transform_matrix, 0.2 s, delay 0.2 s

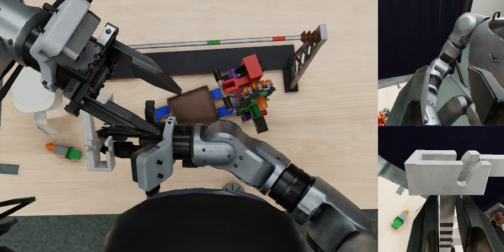R 198 146 222, 3 99 -12, 81 4 58, 14. L 197 49 438, -46 -89 -4, -88 46 11, 38. Camera 109 20 821, 18 0 -98, 2 -100 0
right matrix: -0.579 0.814 0.030 0.198 0.112 0.043 0.993 0.146 0.807 0.579 -0.117 0.222; gripper: 0.014
left matrix: 0.074 -0.883 -0.463 0.197 -0.087 0.457 -0.885 0.049 0.993 0.106 -0.043 0.438; gripper: 0.038

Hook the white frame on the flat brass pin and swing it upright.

right matrix: -0.586 0.810 0.023 0.197 0.079 0.029 0.996 0.149 0.806 0.586 -0.081 0.233; gripper: 0.000
left matrix: 0.362 -0.873 -0.326 0.193 0.054 0.369 -0.928 0.081 0.931 0.318 0.181 0.443; gripper: 0.040
